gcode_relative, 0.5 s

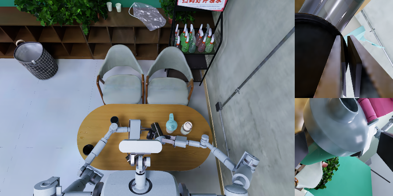R 422 -162 124, 21 96 -17, -51 26 82, 88. L 492 -42 147, 13 -94 -33, 88 -4 48, 5. Camera 65 -22 1526, 46 0 -89, 1 -100 0

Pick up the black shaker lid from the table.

T1 G91 G1 X0.4 Y-1.8 Z-5.2 A0.8 B0.4 C0.0 S88.0
T2 G91 G1 X-0.2 Y-1.5 Z-4.1 A0.7 B-0.1 C0.1 S0.0
